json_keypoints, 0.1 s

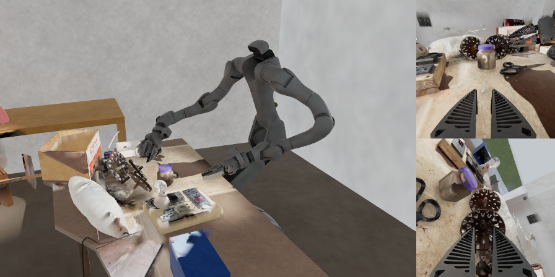R 478 -44 104, 53 77 -34, 55 0 84, 36. L 216 150 36, 92 -18 -36, -20 -98 -2, 31. Base. Camera 822 1754 868, -34 -88 -34, -93 36 0
{"right": {"points": [414.1, -137.1, 144.7, 462.5, -44.0, 80.1, 493.2, -44.2, 127.0]}, "left": {"points": [105.9, 172.1, 79.0, 210.6, 125.1, 35.9, 221.0, 175.1, 36.8]}, "base": [0.0, 0.0, 0.000]}

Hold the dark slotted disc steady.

{"right": {"points": [418.6, -135.2, 143.8, 466.0, -41.8, 79.0, 496.1, -41.1, 125.7]}, "left": {"points": [104.0, 169.8, 78.0, 209.9, 124.6, 35.5, 219.3, 174.5, 36.2]}, "base": [0.0, 0.0, -0.001]}
